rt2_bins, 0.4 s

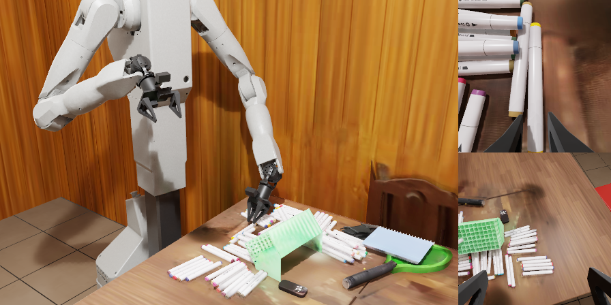R 439 -212 522, 78 1 -63, 0 -100 -2, 89. L 449 146 36, 17 -66 -73, -97 -25 -1, 22. Base. Head 8 66. Camera 1684 -938 920, -74 58 -34, 62 79 0

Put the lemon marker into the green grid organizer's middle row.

0 128 128 128 128 128 128 2 124 140 119 129 129 129 189 128 128 128 128 128
